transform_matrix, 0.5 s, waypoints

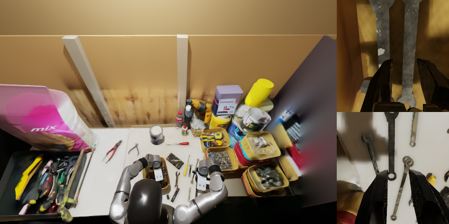R 204 -263 119, -18 2 -98, 17 99 -1, 22. L 265 -2 19, -17 -6 -98, -27 96 -1, 26. Camera -50 -61 1051, 66 0 -75, 3 -100 2
right matrix: -0.969 0.168 -0.184 0.204 0.166 0.986 0.023 -0.263 0.185 -0.008 -0.983 0.119; gripper: 0.022
left matrix: -0.949 -0.268 -0.169 0.265 -0.261 0.963 -0.061 -0.002 0.179 -0.013 -0.984 0.019; gripper: 0.026

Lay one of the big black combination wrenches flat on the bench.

right matrix: -0.969 0.169 -0.183 0.204 0.167 0.986 0.023 -0.263 0.184 -0.008 -0.983 0.118; gripper: 0.021
left matrix: -0.951 -0.260 -0.167 0.263 -0.255 0.966 -0.051 0.002 0.175 -0.006 -0.985 0.013; gripper: 0.001
